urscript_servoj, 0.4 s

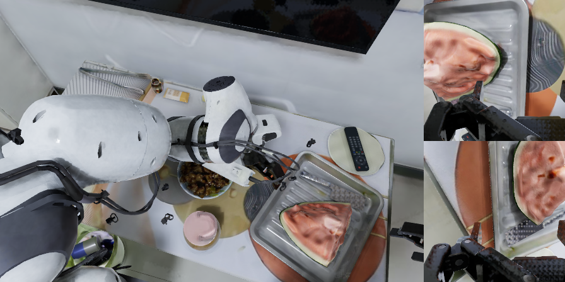R joints -15 -12 -32 -150 24 127 -41, 317 -457 157, 18 43 -88, 35 81 47, 88. L joints 21 7 -53 -135 -36 139 17, 393 -93 159, -19 -43 -88, 35 81 -47, 88. Camera 78 -29 951, 45 12 -89, 25 -97 0
servoj([-0.2593, -0.2009, -0.5580, -2.6203, 0.4217, 2.2129, -0.7224]) # right
rq_move(1) # right
servoj([0.3590, 0.1143, -0.9204, -2.3631, -0.6262, 2.4175, 0.2921]) # left
rq_move(0) # left

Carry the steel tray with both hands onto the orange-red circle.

halt
